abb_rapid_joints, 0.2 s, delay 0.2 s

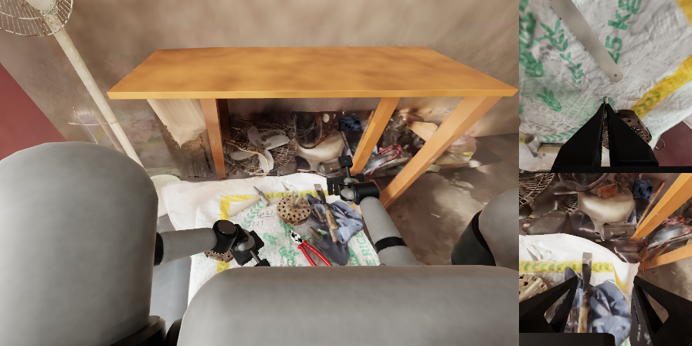R joints 5 14 1 -98 1 41 -1, 598 -277 151, 75 -11 -66, 1 -98 18, 89. L joints -22 44 -71 -100 -59 6 -58, 337 98 54, 0 -2 -100, -61 79 -2, 4. Torso joints 360. Base. Camera 62 60 761, 70 -1 -72, -1 -100 0
T_ROB_R: MoveAbsJ [4.8,13.6,0.6,-97.5,0.6,40.9,-0.7], vmax, fine, tool0;
T_ROB_R: g_MoveTo 89.0;
T_ROB_L: MoveAbsJ [-22.0,43.6,-71.0,-99.8,-58.7,6.1,-58.0], vmax, fine, tool0;
T_ROB_L: g_MoveTo 4.3;
Set_torso [360.0];
Set_base [0.0,0.0,0.0];

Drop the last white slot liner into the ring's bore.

T_ROB_L: MoveAbsJ [-22.0,47.9,-60.4,-92.2,-48.9,3.8,-54.7], vmax, fine, tool0;
T_ROB_L: g_MoveTo 0.0;
